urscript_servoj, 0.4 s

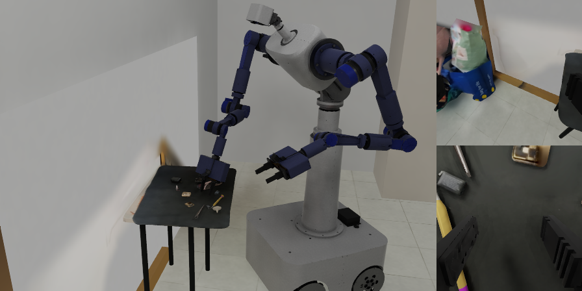R joints -26 100 46 -71 -2 68 17, 464 25 48, 38 18 -91, 49 -87 3, 44. L joints 73 92 -78 -124 24 29 -16, 379 429 279, 93 -1 -36, -2 -100 -3, 82. Camera 1007 1675 898, -32 -88 -34, -94 34 0
servoj([-0.4473, 1.7423, 0.8002, -1.2473, -0.0434, 1.1891, 0.2911]) # right
rq_move(119) # right
servoj([1.2678, 1.5982, -1.3670, -2.1694, 0.4181, 0.5024, -0.2800]) # left
rq_move(0) # left

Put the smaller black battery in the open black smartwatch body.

servoj([-0.4666, 1.9845, 0.9191, -0.9679, -0.4179, 1.0821, 0.6597]) # right
rq_move(117) # right
